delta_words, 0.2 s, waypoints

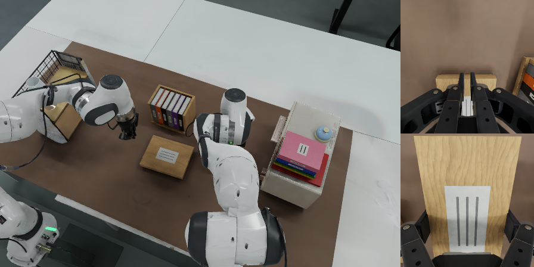R 113 1092 574, 0 100 0, 96 0 -29, 80. L -284 1060 606, 0 100 0, 32 0 95, 11. Camera 1189, 0 87 50, 100 0 0

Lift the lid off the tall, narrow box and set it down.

R up 13 near 1 tipaway 0 close 40 L right 0 open 1
